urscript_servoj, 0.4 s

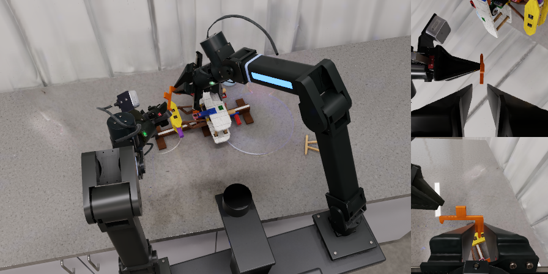R joints 25 120 91 -18 -29 142, 461 56 255, 33 68 -65, 94 -33 13, 14. L joints -6 95 33 45 32 -34, 402 110 268, 74 -62 -26, 32 67 -67, 20. Camera -237 174 1146, 50 -14 -85, -28 -96 0
servoj([0.4383, 2.0995, 1.5885, -0.3125, -0.4986, 2.4726]) # right
rq_move(214) # right
servoj([-0.1101, 1.6551, 0.5694, 0.7875, 0.5532, -0.5880]) # left
rq_move(195) # left

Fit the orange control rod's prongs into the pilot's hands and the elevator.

rq_move(255) # right
servoj([-0.1115, 1.6523, 0.5655, 0.8052, 0.5426, -0.5890]) # left
rq_move(199) # left
